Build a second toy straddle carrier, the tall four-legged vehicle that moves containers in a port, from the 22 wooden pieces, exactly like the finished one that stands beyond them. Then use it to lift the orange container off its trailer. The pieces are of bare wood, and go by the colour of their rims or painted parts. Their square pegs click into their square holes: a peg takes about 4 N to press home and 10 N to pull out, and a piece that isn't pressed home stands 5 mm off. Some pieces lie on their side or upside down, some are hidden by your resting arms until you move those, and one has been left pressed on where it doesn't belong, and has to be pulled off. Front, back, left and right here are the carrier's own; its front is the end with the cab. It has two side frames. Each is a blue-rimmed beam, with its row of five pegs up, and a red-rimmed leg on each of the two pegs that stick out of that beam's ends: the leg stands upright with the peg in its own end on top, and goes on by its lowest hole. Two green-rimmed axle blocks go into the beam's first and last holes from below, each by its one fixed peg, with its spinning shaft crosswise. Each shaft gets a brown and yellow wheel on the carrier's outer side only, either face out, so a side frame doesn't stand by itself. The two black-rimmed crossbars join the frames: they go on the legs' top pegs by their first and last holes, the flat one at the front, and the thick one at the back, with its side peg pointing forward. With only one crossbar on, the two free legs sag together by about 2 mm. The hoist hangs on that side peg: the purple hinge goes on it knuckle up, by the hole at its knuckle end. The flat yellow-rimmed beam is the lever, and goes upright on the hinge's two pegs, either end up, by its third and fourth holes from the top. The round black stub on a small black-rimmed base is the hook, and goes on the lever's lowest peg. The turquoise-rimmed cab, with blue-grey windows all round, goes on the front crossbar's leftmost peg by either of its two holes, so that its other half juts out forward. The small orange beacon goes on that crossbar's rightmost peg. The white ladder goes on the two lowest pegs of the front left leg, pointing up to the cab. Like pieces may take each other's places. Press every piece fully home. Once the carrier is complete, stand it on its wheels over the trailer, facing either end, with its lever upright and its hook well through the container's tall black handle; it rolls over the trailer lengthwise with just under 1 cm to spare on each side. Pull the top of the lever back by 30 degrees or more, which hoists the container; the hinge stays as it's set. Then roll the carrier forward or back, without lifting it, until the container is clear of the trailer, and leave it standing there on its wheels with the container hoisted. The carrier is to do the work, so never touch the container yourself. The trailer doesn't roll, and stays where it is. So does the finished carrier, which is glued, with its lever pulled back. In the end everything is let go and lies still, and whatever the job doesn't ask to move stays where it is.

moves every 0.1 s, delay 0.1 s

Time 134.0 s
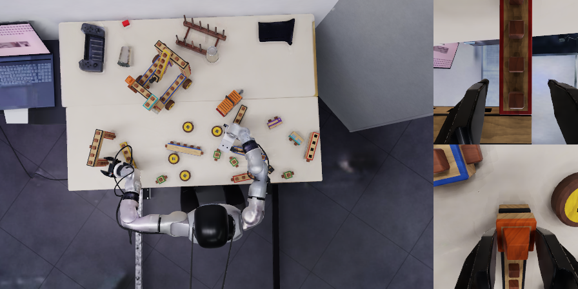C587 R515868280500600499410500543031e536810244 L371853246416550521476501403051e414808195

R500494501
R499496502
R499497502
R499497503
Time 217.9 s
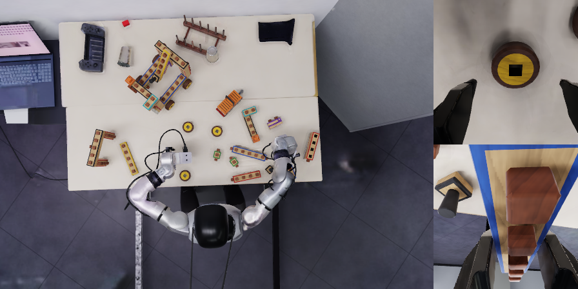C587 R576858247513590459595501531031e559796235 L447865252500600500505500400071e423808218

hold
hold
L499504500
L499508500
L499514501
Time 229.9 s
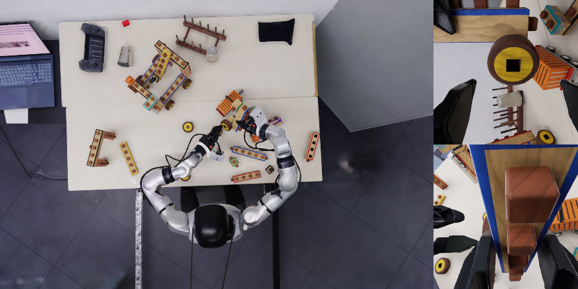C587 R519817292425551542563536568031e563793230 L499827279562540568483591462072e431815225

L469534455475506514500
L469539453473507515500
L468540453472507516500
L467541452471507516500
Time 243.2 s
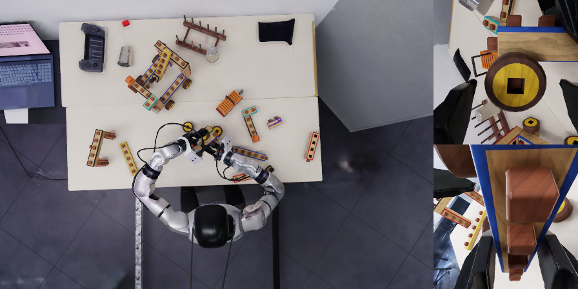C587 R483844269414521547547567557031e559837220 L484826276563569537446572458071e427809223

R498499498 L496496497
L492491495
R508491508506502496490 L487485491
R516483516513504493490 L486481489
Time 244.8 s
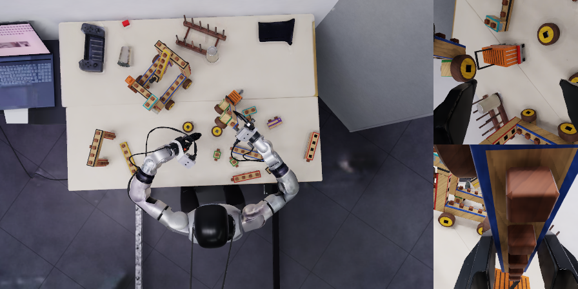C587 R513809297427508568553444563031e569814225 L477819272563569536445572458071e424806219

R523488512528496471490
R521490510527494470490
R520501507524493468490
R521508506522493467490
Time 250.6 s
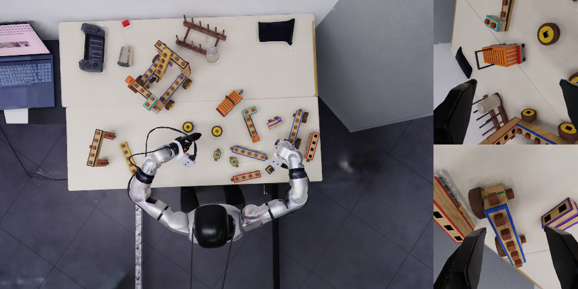C587 R569848263518597513417508556052e574798215 L477819272563569536445572458071e424806219

R446506448485530529500
R450511450485530528500
R454520454485530528500
R457525457486530528500
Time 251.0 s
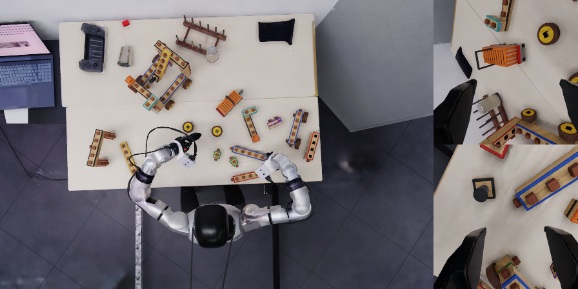C587 R551853243483598493446497584052e576793207 L477819272563569536445572458071e424806219

R465531465487528525500
R472535472488525522500
R480530481491518517500
R486523486494514513500
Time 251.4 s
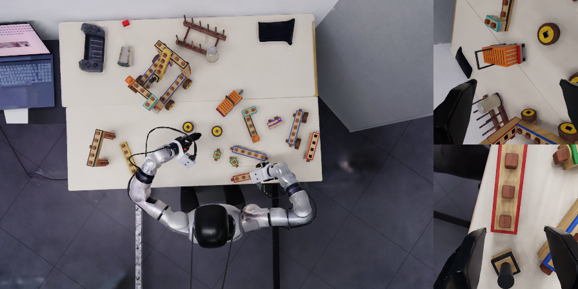C587 R543863234459590488470499595052e576793204 L477819272563569536445572458071e424806219

R493511493497508507500
R496504496498503504500
R497501498
R498500498
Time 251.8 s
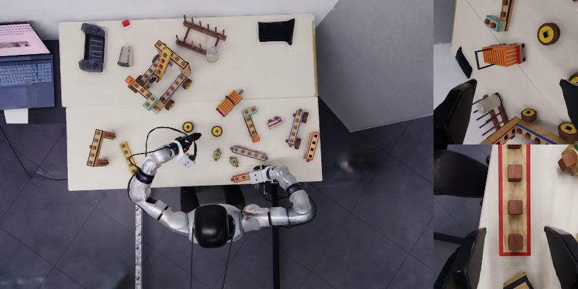C587 R541866233453588490476499597052e577795205 L477819272563569536445572458071e424806219

R498500497
R498500497
R498500498
hold
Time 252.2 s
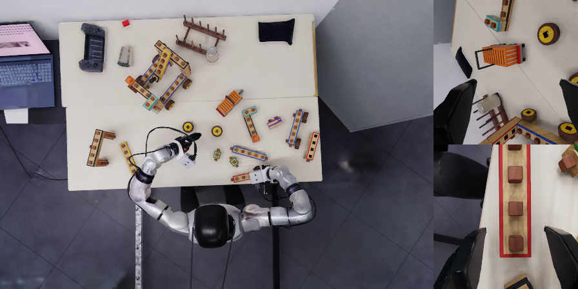C587 R541866233453587489477500597052e577795205 L477819272563569536445572458071e424806219

hold
R497503500
R495505500
R491511499
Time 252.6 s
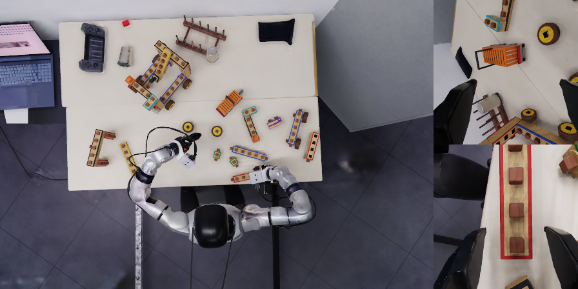C587 R540866233452587489477500597052e577796206 L477819272563569536445572458071e424806219

R490516498500500500500
R490519497
R492519497
R495515498
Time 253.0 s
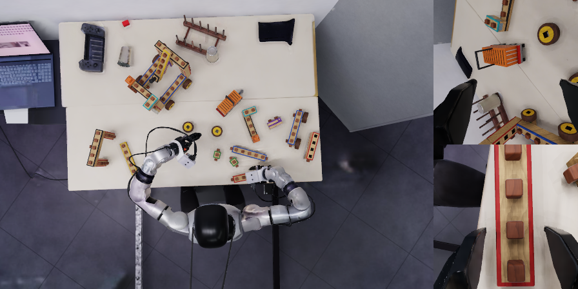C587 R536872232451586489478500598052e577800208 L477819272563569536445572458071e424806219

R497511498
R499506499501499499460
R500503499501499499460
R501502499500499499462
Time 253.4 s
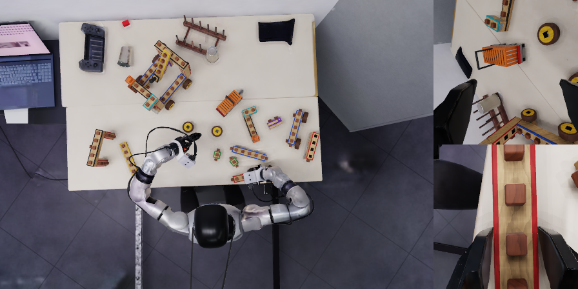C587 R535874232451586489478500598031e577802209 L477819272563569536445572458071e424806219

R501501499500500499470
R501501499500500499470
R500501499500500500470
hold
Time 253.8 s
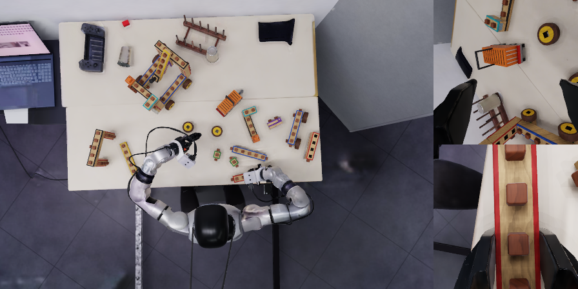C587 R535874232451586489478500598031e577802209 L477819272563569536445572458071e424806219

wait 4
R500494499
R500487499
R504473502500503500490
R506461506500507501490
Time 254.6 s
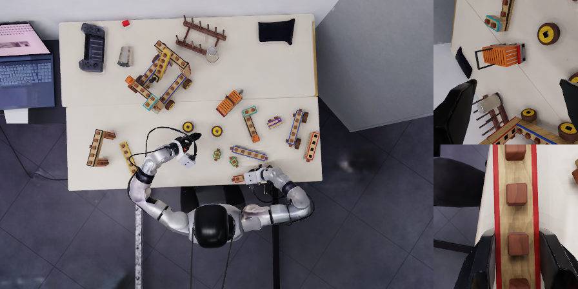C587 R537871232453588490479500598031e577798206 L477819272563569536445572458071e424806219

R518454514500518502490
R527451520500527503490
R537463527501536504490
R543476531502540504490
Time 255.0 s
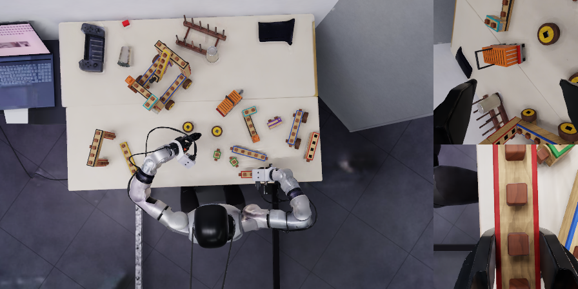C587 R547856237453588504508500600031e575789200 L477819272563569536445572458071e424806219

R546497532501541503490
R551510532501542502490
R549528530501539501490
R548541528501537500490
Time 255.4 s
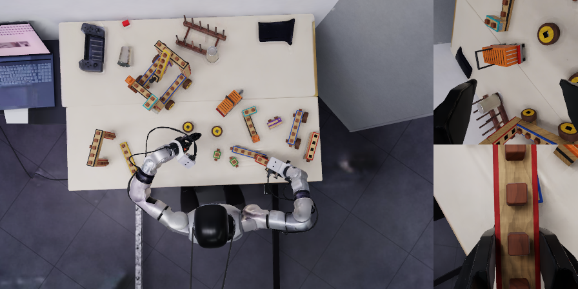C587 R563862248458587527557502582031e576791201 L477819272563569536445572458071e424806219

R534538519501524499490
R523529512502514498490
R514520503500506498490
R507515498
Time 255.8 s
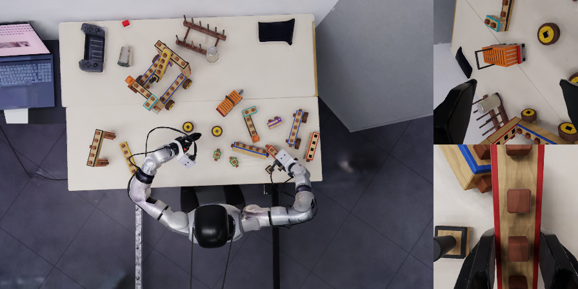C587 R569872253462586535569501573031e577798205 L477819272563569536445572458071e424806219

R506508499
R506508498
R506506497
R505505497
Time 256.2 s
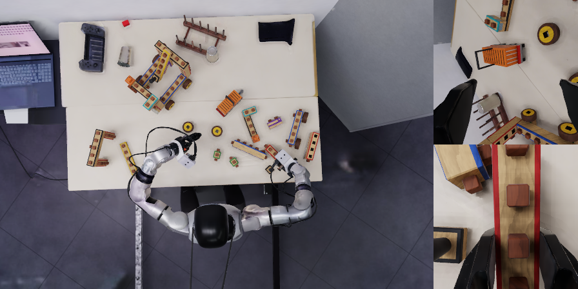C587 R569873253461585535568501573031e577799206 L477819272563569536445572458071e424806219

R506505497499502498490
R506505496499502498490
R506505496498502498490
R505504497498502498490
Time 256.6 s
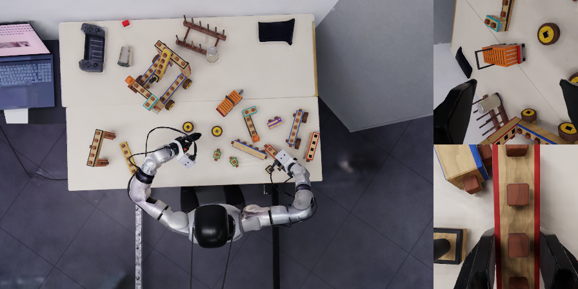C587 R569873253462585536568500573031e577799206 L477819272563569536445572458071e424806219

R506504496498502498490
R506504496498502499490
R506504496
R506504496498502499490
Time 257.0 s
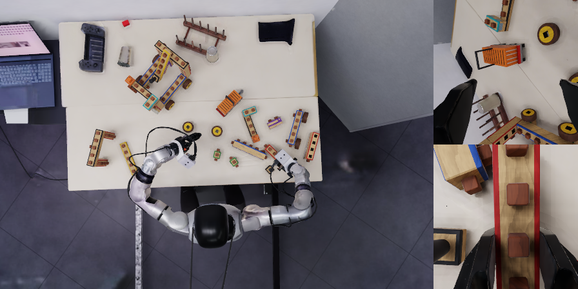C587 R569873253462585536569500573031e577799206 L477819272563569536445572458071e424806219

R506504496498502498490
R506504496498502498490
R506504496498502498490
R505504497497502498490
R504504497497502497490
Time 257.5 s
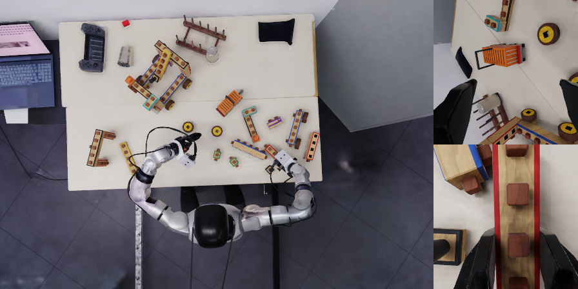C587 R569873253462585536569500572031e577799206 L477819272563569536445572458071e424806219

R503504497495501495490
R502504497495500494490
R501504497495500494490
R500503499496500495490
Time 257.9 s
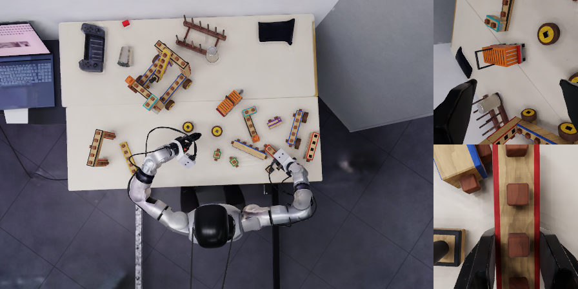C587 R569874253467589533569499572031e577799207 L477819272563569536445572458071e424806219

R500502499496500496490
R501501499497500497490
hold
hold
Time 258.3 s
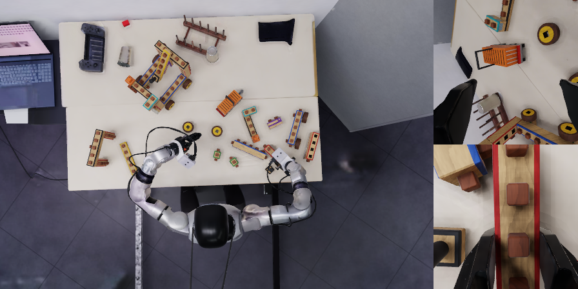C587 R569874253470591530569499573031e577799207 L477819272563569536445572458071e424806219

hold
hold
Re503509492
Re506520483
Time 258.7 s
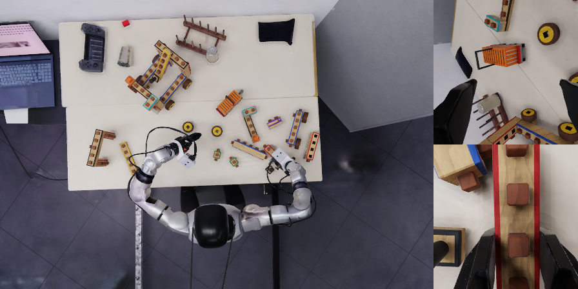C587 R569874253470591530569499573031e578801205 L477819272563569536445572458071e424806219

R500497504e507530478
R502497504e505536478
R503497504e502529484
R503497503
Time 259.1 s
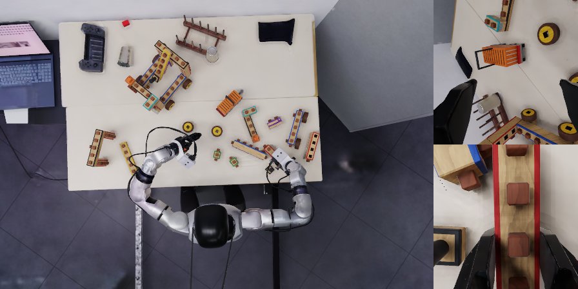C587 R569875253470591529569500573031e579809200 L477819272563569536445572458071e424806219

R503499500
R502499500
R502499500
hold
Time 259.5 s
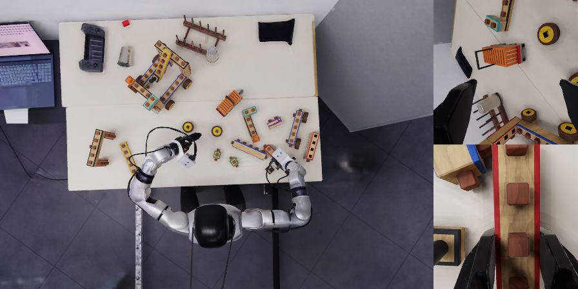C587 R569874253471591529569499572031e579812198 L477819272563569536445572458071e424806220

hold
Le503514505
Le509527510
L499498501e514534513
